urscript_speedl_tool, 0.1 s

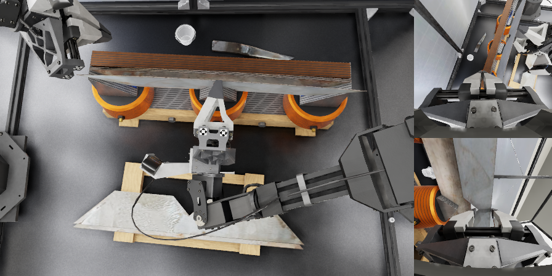R 10 581 242, 7 -23 97, -5 -97 -23, 43. L -176 541 323, 61 75 24, 28 8 -96, 0. Camera 805, -1 97 26, 100 1 0

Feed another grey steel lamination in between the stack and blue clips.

speedl(in_tool([0.005, 0.000, 0.001, -0.03, 0.01, 0.00]), a=5) # right
rq_move(136) # right
speedl(in_tool([0.000, 0.000, 0.000, 0.00, 0.00, 0.00]), a=5) # left
rq_move(255) # left
